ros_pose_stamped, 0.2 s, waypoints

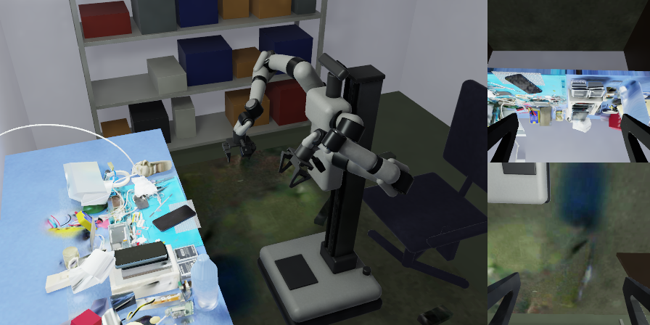R 358 -181 59, 3 0 -100, 100 0 3, 89. L 322 247 243, 56 0 -83, 0 100 -1, 89. Base. Camera 912 1502 1249, -27 -78 -56, -95 32 0
right_pose: {position: {x: 0.3579, y: -0.1809, z: 0.0592}, orientation: {x: 0.705, y: 0.709, z: 0.007, w: 0.011}}
right_gripper: {position: 0.0892}
left_pose: {position: {x: 0.3220, y: 0.2470, z: 0.2427}, orientation: {x: -0.003, y: 0.956, z: -0.003, w: 0.294}}
left_gripper: {position: 0.0889}
base: {forward: 0.0000, left: 0.0000, turn_left: 0.000}

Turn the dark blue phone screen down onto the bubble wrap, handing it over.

base: {forward: 0.0091, left: 0.0043, turn_left: -0.005}
